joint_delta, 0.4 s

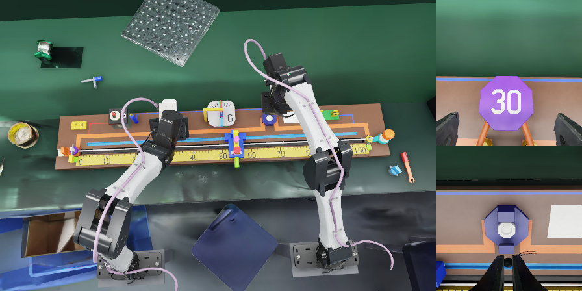R joints 16 141 135 -82 0 16, 468 -177 107, 5 1 -100, 0 -100 -1, 6. L joints -24 107 63 -4 -17 -16, 454 165 98, 71 0 -71, 0 -100 -1, 68. Camera 81 24 1084, 27 -1 -96, -5 -100 0

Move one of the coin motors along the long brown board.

R504526463535498505494
